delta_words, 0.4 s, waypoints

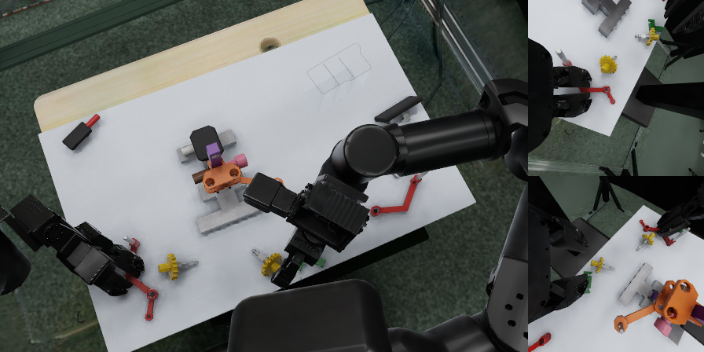R 51 966 113, -24 95 -20, 44 29 85, 53. L -253 1030 90, 41 87 -29, -59 1 -81, 12. Camera 1046, 1 96 28, 100 -1 0

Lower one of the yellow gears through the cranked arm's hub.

R left 1 away 7 tipaway 1 ccw 24 tipleft 5 open 1 L right 0 tipaway 0 close 12
